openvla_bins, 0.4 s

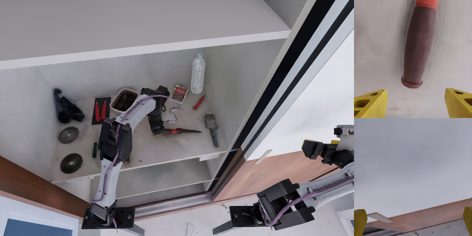R 506 87 669, -2 -39 92, 100 3 4, 94. L -102 45 969, -1 54 84, 28 81 -52, 56. Camera 906, 1 -57 -82

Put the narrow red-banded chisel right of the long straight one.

128 128 128 128 128 128 255 139 124 133 127 136 140 153
